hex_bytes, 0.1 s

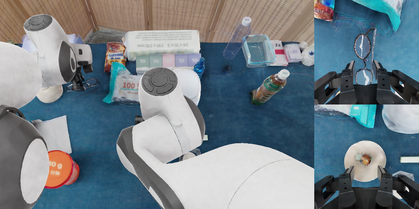R 5 691 192, 0 100 0, 100 0 0, 45. L -291 751 385, 1 100 -1, 22 -1 -98, 34. Camera 819, 1 93 37, 100 -1 0

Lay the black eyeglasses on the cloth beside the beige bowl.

7EC8637818008008006D08038667FB800800800FFA
